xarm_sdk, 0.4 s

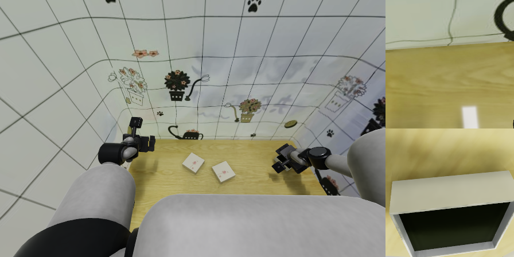R 442 -442 52, 31 -30 -90, 86 49 13, 89. L 467 289 179, 74 -8 -67, -9 -100 1, 89. Base. Camera 63 58 687, 69 1 -72, 1 -100 0
right.set_servo_cartesian([441.9, -442.2, 51.8, 171.5, 24.1, 116.5])
right.set_gripper_position(837)
left.set_servo_cartesian([467.1, 289.1, 179.0, 179.1, -48.0, -4.5])
left.set_gripper_position(841)
base.move(0.0, 0.0, 0.0)

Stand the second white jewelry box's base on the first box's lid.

right.set_servo_cartesian([445.2, -439.1, 43.0, 171.1, 24.1, 116.1])
right.set_gripper_position(850)
left.set_servo_cartesian([467.0, 289.1, 178.8, 179.1, -48.0, -4.7])
